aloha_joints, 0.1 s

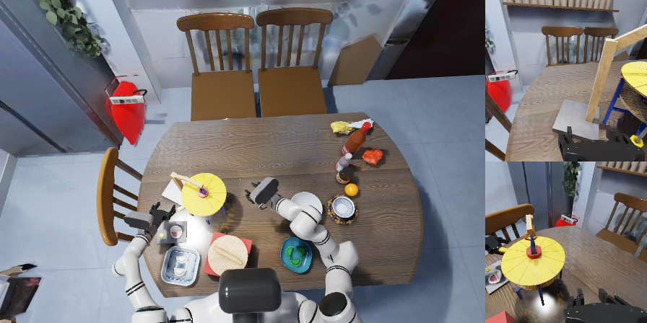R joints 41 109 -89 -115 -142 -92 180, 427 -46 264, 56 45 -70, 68 -73 8, 33. L joints 3 -121 60 95 126 63 -130, 417 320 122, 78 -22 -59, -26 -97 3, 64. Camera 71 -10 1302, 42 -1 -91, -5 -100 -2
[0.045, -2.119, 1.048, 1.659, 2.207, 1.104, -2.276, 1.00, 0.711, 1.905, -1.555, -1.999, -2.482, -1.600, 3.146, 0.51]

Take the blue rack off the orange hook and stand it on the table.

[0.045, -2.119, 1.048, 1.659, 2.207, 1.104, -2.276, 1.00, 0.826, 1.917, -1.564, -1.919, -2.469, -1.626, 3.160, 0.50]
